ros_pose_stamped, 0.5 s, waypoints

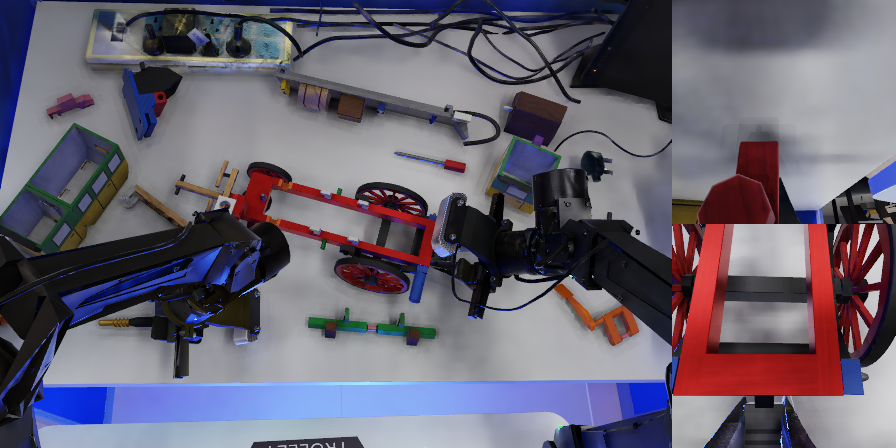R 280 -185 43, 22 67 -71, 95 -30 0, 22. L 208 177 23, -1 49 -87, -100 1 1, 12. Camera -4 10 856, 38 -7 -92, -4 -100 6
right_pose: {position: {x: 0.2802, y: -0.1855, z: 0.0432}, orientation: {x: -0.745, y: -0.546, z: -0.310, w: 0.226}}
right_gripper: {position: 0.0219}
left_pose: {position: {x: 0.2080, y: 0.1773, z: 0.0226}, orientation: {x: -0.681, y: 0.687, z: 0.183, w: 0.175}}
left_gripper: {position: 0.0123}

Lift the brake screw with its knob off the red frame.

right_pose: {position: {x: 0.2804, y: -0.1857, z: 0.0433}, orientation: {x: -0.745, y: -0.546, z: -0.311, w: 0.225}}
right_gripper: {position: 0.0000}
left_pose: {position: {x: 0.2095, y: 0.1760, z: 0.0161}, orientation: {x: -0.682, y: 0.687, z: 0.179, w: 0.174}}
left_gripper: {position: 0.0000}
